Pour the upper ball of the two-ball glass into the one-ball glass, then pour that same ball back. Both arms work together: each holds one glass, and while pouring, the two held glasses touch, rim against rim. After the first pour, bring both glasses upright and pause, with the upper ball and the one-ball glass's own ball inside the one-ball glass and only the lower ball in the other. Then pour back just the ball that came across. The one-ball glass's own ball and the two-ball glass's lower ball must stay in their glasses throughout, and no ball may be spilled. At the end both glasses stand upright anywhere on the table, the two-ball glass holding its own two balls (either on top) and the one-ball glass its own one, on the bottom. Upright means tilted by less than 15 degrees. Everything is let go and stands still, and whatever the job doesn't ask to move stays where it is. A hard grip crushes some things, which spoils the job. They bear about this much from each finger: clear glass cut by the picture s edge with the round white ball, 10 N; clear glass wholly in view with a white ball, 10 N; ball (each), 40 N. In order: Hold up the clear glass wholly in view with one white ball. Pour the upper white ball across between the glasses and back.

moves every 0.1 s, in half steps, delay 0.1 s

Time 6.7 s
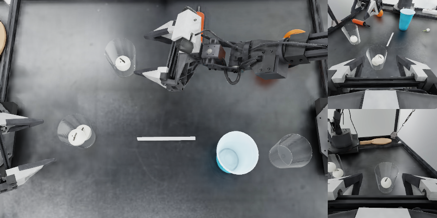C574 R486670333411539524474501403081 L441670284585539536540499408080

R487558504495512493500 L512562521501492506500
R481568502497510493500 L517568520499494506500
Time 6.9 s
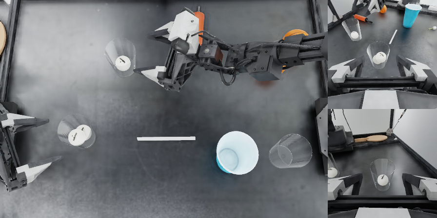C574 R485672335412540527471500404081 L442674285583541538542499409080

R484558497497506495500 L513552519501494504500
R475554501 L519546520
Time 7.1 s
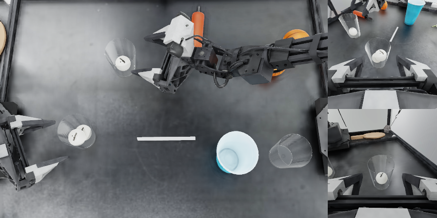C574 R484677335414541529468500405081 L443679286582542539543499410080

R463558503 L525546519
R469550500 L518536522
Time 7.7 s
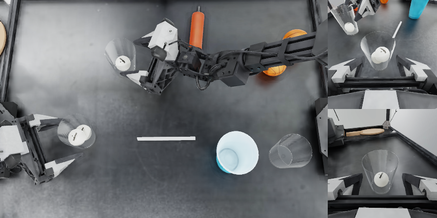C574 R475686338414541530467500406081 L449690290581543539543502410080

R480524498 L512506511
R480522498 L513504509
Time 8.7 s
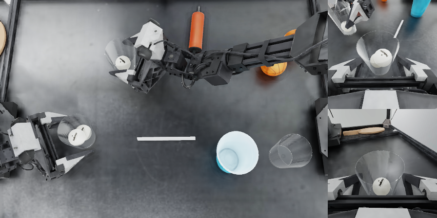C574 R469690340414541530467500406081 L453693292581543539542502409080

R500514492 L501494506496494497500
R500512492 L501492506499496496500
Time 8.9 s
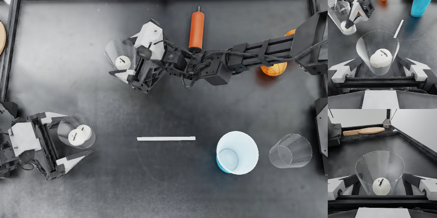C574 R469690340414541530467500406081 L453693291581544539542502409080

R500508492 L501494506
R500506492 L501494506
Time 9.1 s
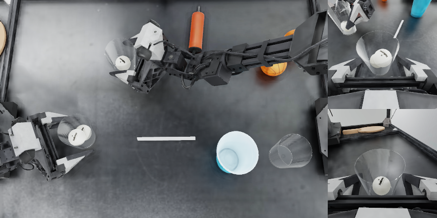C574 R469691340414542530467500406081 L453693292581543539542502409080

R499506494 L499496506
R499504496
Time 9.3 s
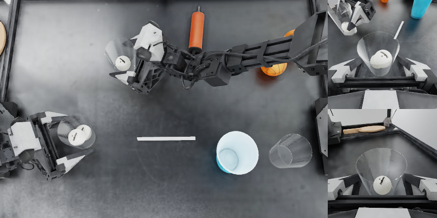C574 R469691340414542529467500405081 L453692292582543539543501410080

hold
hold
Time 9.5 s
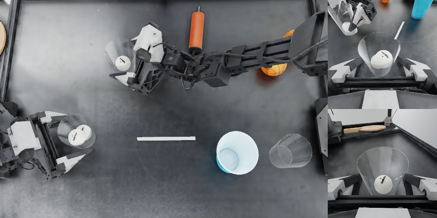C574 R469692339414542529468500405081 L453692292581542540544501410080

hold
R500498500500498500495 L498500500500500502495
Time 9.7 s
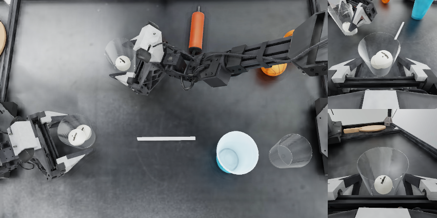C574 R469692339414542529468500405081 L453692292582542540544501410080

R500500500500498500495 L498500500500500502495
R500498502500500500495 L500500498500500500495
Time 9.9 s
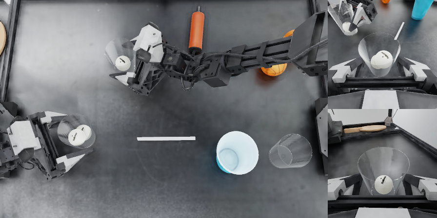C574 R469692339414542529468500405078 L453692292581542540544500410077

R501500504500502500495 L500500500500500500495
R501500504500502500495 L500500500502500500495
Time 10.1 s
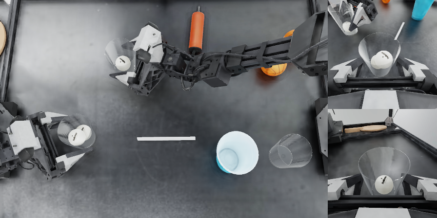C574 R469692339414542529468500405075 L453692292581542540544500410074

R502500502500500500495 L500500500502500500495
R500498502500500500495 L500502498500500502495
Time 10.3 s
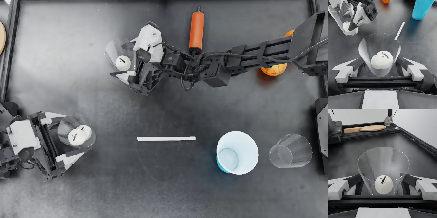C574 R469692339414542529468500405070 L453692292581542540544500410070

R502500502500500500495 L500502498500500500495
L500500498500500500495
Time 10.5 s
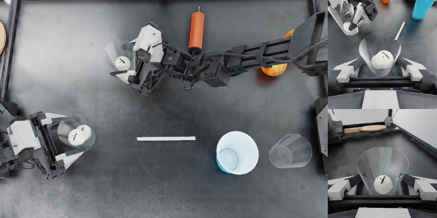C574 R469692339414542529468500405067 L453692293581543540544501410067

hold
hold
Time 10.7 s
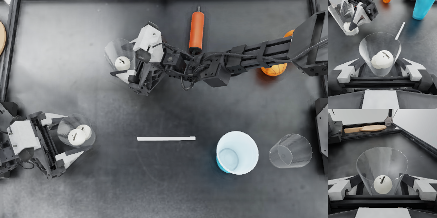C574 R469692339414542529468500405067 L453692293581543541545501410067

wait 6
R502468500504498499500 L505470497496502499500
R503438496509496498500 L509438494491502496500
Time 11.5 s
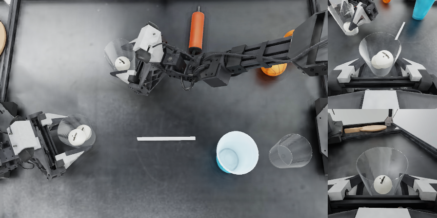C574 R469692339414542529468500405067 L453691292581542540544500410067

R505416495522488494500 L516424491480500490500
R506410491530484492500 L520426492470498486500
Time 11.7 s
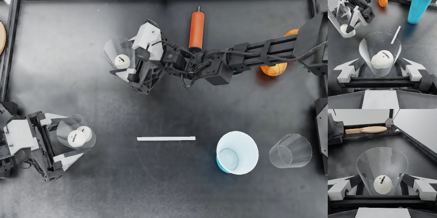C574 R469685339414542528471506404067 L455683290583542536542494409067

R509414485534480492500 L529430487466498485500
R510422480536480493500 L540430481466500485500
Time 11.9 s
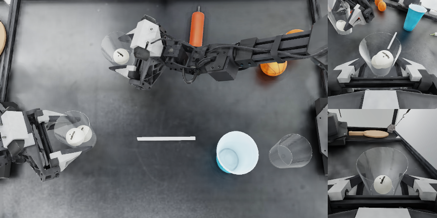C574 R469680339414542528476514404067 L456678289584542533542486410067

R513426476536480493500 L552432474467500483500
R514430470536478493500 L559432469467500483500
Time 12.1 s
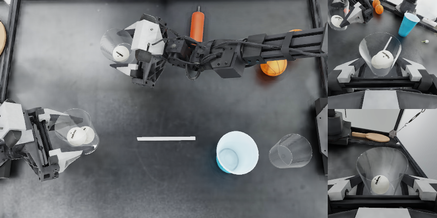C574 R470673338413541528482526405067 L459673288586541529541475412067

R515432464535478497500 L566434464467502483500
R516436462537478497500 L570434463467502483500
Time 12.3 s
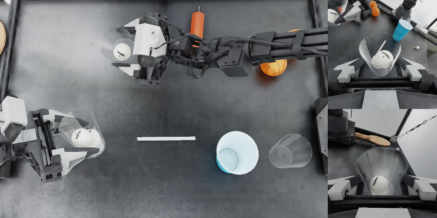C574 R471668336412540527488537408067 L464667285588540525540464416067

R518442461537478497500 L574436464467502483500
R518444459537480499500 L576438464467502481500
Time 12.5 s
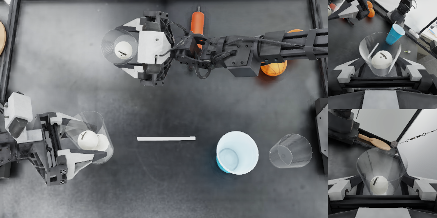C574 R473662334411537526495548412067 L469662282590539520538453420067

R521450457536480501500 L578444466469502482500
R521454455534480503500 L578446468471504484500
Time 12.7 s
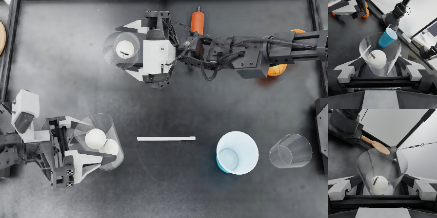C574 R475657330409534524501560420067 L477656278592535515534440427067

R515468466522486502500 L557464479482504490500
R515470464524486503500 L558464483480502488500
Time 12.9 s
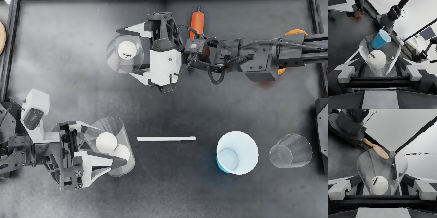C574 R476654328408532523504566425067 L481654276593534512532435431067

R518470459530482502500 L567460481474502485500
R524468452536480505500 L575456480471502482500
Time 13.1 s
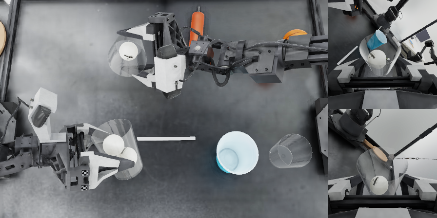C574 R477652325407530521507571430067 L485652274594532509530429436067

R525468448536478505500 L576458484471502482500
R525472446535478507500 L574460488471502482500
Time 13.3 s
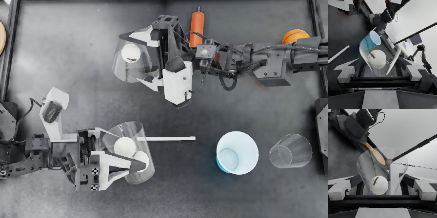C574 R479649322405526519510579439067 L491649272596528506526421445067

R525480446535480507500 L571462493471502482500
R518488461521486506500 L549474499484502489500
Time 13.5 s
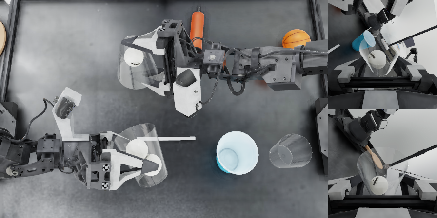C574 R481646318404522516512586450067 L496646271597524503523414453067

R517494465519488506500 L542476504486504489500
R517496465521486506500 L540476506482502488500
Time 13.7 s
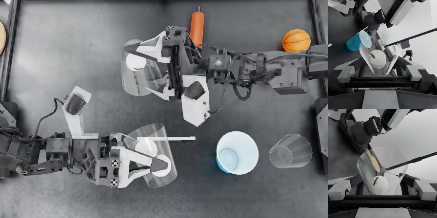C574 R483645315403519513512589457067 L500645270598522501520411459067

R518494461521486506500 L539476510482502486500
R512498470512490502500 L527480507492500490500
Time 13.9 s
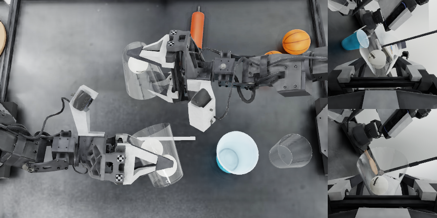C574 R485644311402515510511593465067 L503644271598519498517407467067

R509502475510492502500 L522482511494500491500
R509502477510494502500 L522482511492500490500
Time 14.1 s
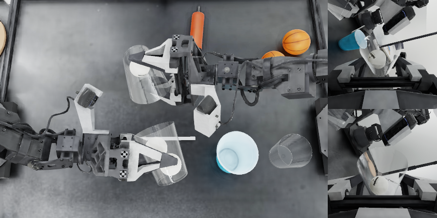C574 R485644310401514508511594467067 L504644271598518498516407468067

R509504477509494504500 L522482514492500490500
R511504476509492504500 L520482514491500492500
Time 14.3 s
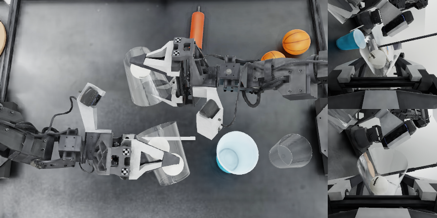C574 R486644308401513507510595472067 L505644272599516497514405472067

R511504478510492502500 L520482514491500492500
R511504478510492502500 L520482512494500491500
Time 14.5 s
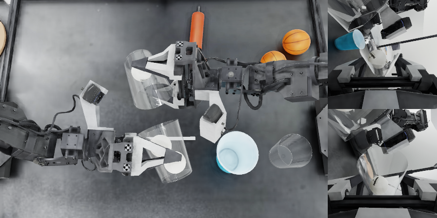C574 R486643307401511506509596474067 L506644272599515496514404474067

R508504481508494502500 L518484512495500493500
R505506487 L515484509497500493500
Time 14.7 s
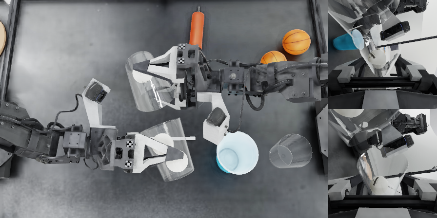C574 R487643306401510504509597477067 L507644273599514496513404477067

R502506490 L511484506
R504506493 L511484508
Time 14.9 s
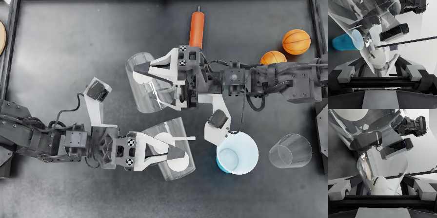C574 R487643306401509503508597478067 L507643273599513496512403478067

R504506493 L509486506
R502508492 L509484506
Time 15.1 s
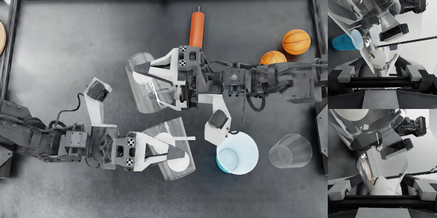C574 R487643306401509503509597479067 L507643273599513496512403478067

R501504494 L507488505
R501504496 L504492503
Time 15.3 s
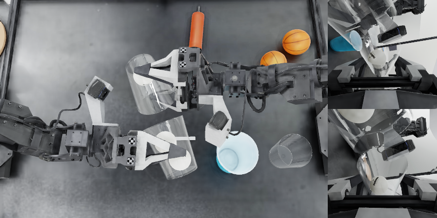C574 R487643305401510503509597479067 L508642274599512496511403478067

L502496502
hold
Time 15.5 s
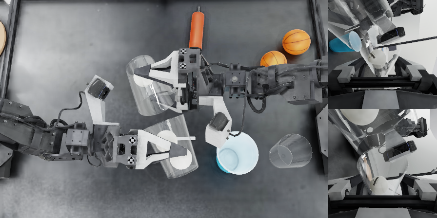C574 R487644305401510503509597479067 L508642274599511496510403477067

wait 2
L498496522494496497500
L493494544489494496500
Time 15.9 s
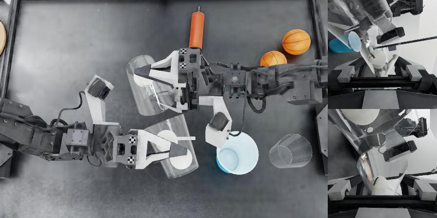C574 R488644305401510503509597479067 L508641274599511496510403478067

L491490547483496493500
L484490538481498492500
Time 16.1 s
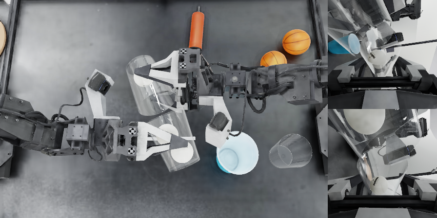C574 R488644305401510503509597479067 L509640278600509497508402483067

L484486521478500489500
L486486511474500489500
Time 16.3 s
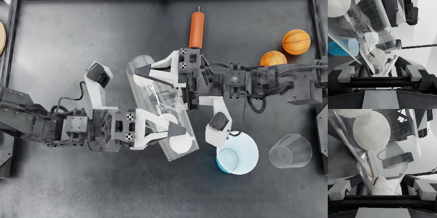C574 R488644305401510503509597479067 L508639281600506498505401490067

L488484510470500486500
L488484510468500486500
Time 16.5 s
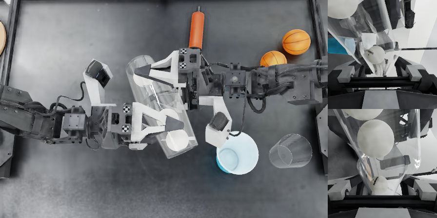C574 R488644305401510503509597479067 L507637282600501497501400500067

L488488508470500488500
L491494506475502491500
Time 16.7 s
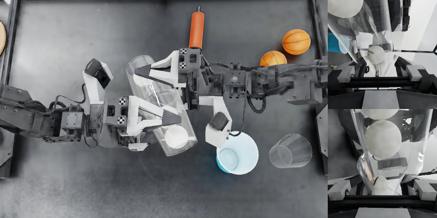C574 R488644305401510503509597479067 L507635283600495498496401510067

L493504503485500495500
L494508501
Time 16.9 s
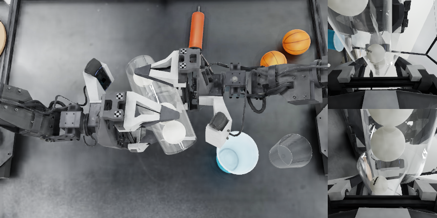C574 R488644305401510503509597479067 L506633283600492498492402517067

L497520495513500509500
L498526487526500515500
